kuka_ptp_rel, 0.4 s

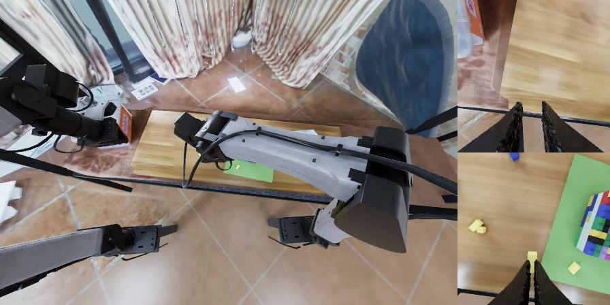R joints 55 111 88 -57 16 53, 263 -8 80, 30 -4 -95, 1 -100 4, 6. L joints 4 86 71 -63 8 -3, 304 311 135, 22 -12 -97, 8 -99 14, 21. Camera 60 -23 555, 40 -4 -92, -5 -100 2

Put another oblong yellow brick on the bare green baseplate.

R: PTP_REL {A1 -0.97, A2 -9.66, A3 -10.77, A4 1.17, A5 -0.25, A6 -0.70}
R: GRIP(0.0)
L: GRIP(21.9)
